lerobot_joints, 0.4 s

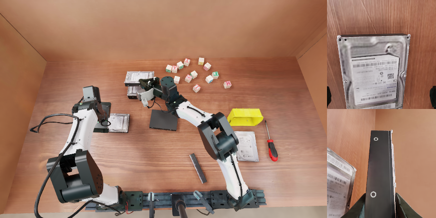R joints 32 138 96 28 -22 -78, 525 160 136, 56 80 -22, 37 0 93, 25. L joints 11 101 71 -48 -3 -75, 355 333 91, 20 9 -98, 98 -5 20, 90. Camera 74 56 881, 38 0 -92, -1 -100 0
{"right_j1.pos": 32.4, "right_j2.pos": 137.8, "right_j3.pos": 96.0, "right_j4.pos": 28.4, "right_j5.pos": -22.1, "right_j6.pos": -77.8, "right_grip.pos": 28, "left_j1.pos": 11.5, "left_j2.pos": 101.4, "left_j3.pos": 71.4, "left_j4.pos": -48.1, "left_j5.pos": -3.4, "left_j6.pos": -75.5, "left_grip.pos": 99}

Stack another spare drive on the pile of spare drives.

{"right_j1.pos": 32.8, "right_j2.pos": 141.4, "right_j3.pos": 99.1, "right_j4.pos": 28.5, "right_j5.pos": -21.3, "right_j6.pos": -77.0, "right_grip.pos": 0, "left_j1.pos": 14.3, "left_j2.pos": 99.4, "left_j3.pos": 70.1, "left_j4.pos": -47.8, "left_j5.pos": -4.5, "left_j6.pos": -73.4, "left_grip.pos": 100}
